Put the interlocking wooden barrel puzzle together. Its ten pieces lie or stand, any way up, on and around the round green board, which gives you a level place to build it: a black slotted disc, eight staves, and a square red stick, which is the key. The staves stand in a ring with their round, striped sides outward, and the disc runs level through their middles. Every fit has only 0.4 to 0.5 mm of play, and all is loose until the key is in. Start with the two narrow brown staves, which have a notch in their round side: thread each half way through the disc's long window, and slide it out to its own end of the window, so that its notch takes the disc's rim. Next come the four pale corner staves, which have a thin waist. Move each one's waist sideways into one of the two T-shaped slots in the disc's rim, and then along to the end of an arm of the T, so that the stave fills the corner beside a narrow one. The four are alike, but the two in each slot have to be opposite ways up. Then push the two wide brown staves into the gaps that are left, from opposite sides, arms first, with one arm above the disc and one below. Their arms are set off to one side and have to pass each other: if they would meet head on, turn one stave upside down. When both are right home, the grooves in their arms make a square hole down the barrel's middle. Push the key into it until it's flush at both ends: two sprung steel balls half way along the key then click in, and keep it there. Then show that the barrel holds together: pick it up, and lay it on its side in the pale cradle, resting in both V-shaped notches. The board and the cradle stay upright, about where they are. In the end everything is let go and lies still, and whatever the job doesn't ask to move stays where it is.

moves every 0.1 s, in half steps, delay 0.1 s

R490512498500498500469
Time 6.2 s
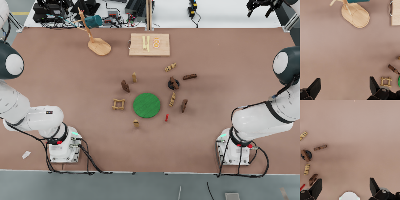C563 R631653446497599490600502498089e622609339 L375656460497600496600502493090e360610348

R480522497498498500469
R462544493498496498470
R446562491498494498487
R442566490498494498500
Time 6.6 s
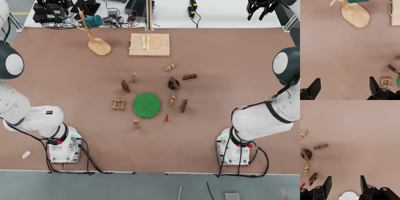C563 R627658447498599488600502500058e622609339 L375656460497600496600502493090e360610348

R440570484498494498500
R439568478498496496500
R441566476500496496500
R439566474500496496500
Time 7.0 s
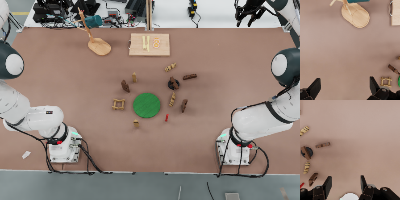C563 R617669446499599485600502505058e620609339 L375656460497600496600502493090e360610348

R439568472500496496500
R443566471500496496500
R443568471500496496500
R443568473500496496500
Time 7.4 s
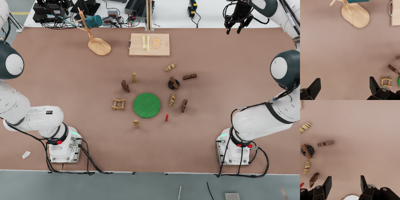C563 R608680445500599483600501509058e619609338 L375656460497600496600502493090e360610348

R443564475500496496500
R443566475500496496500
R441566478498496496500
R442568482498496496500
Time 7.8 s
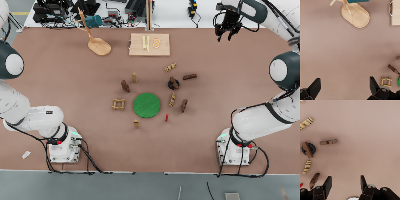C563 R598690442502598481599500513058e617609338 L375656460497600496600502493090e360610348

R442570486498496496500
R440574490498496498500
R442574490498496498500
R440574490498496498500
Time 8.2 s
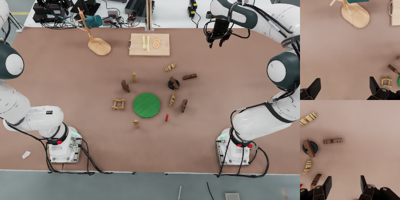C563 R590699440504598480599500516058e616609340 L375656460497600496600502493090e360610348

R438574490498496498500
R438570490498496498500
R438570490496496498500
R438572490496496498500
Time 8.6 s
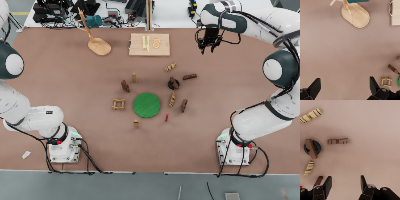C563 R580711438505597477598499521058e613611345 L375656460497600496600502493090e360610348

R440572492496496498500
R438572492498496498500
R438574492498496498500
R438570492498496496500
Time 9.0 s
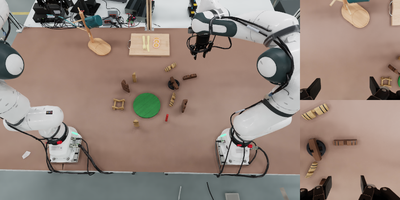C563 R571721437506597475597500524058e610613349 L375656460497600496600502493090e360610348

R440572492498496496500
R440572494498494496500
R442570496498494496500
R440570500498494496500
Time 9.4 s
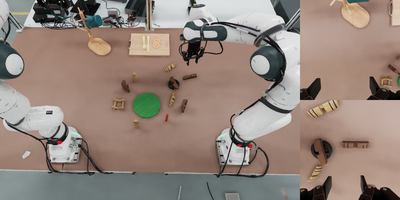C563 R561733434507596473596501528058e606617356 L375656460497600496600502493090e360610348

R438568502498494496500
R438566506498494496500
R436568508498494496500
R436570508498494494500
